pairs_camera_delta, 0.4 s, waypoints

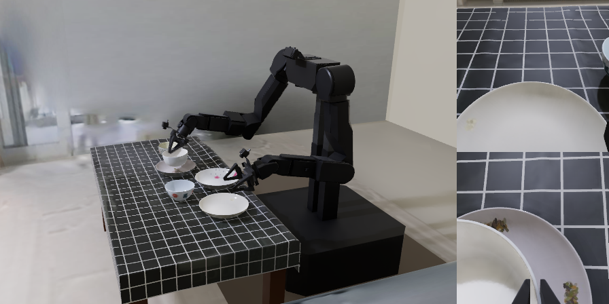R -270 -6 2090, -55 84 0, -36 -24 90, 6. L 9 118 1694, -89 42 -19, -34 -32 89, 99. Camera 808, 0 -94 -34

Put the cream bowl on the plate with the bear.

R: position x=+4 y=+19 z=+14 rotation rx=+0.5 ry=+1.6 rz=-1.9 grip=-6 | L: position x=-1 y=-1 z=-2 rotation rx=-0.1 ry=+0.0 rz=+0.0
